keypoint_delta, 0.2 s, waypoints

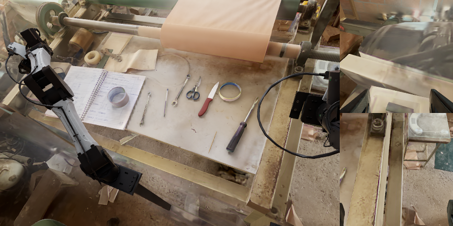R 289 504 292, 27 68 68, 93 -1 -37, 98. L -825 543 694, -94 35 3, 4 1 100, 57. Camera 700, -18 83 53, 98 21 0

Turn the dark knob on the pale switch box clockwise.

R500500500496500502504500498 L495523503503505506501503497
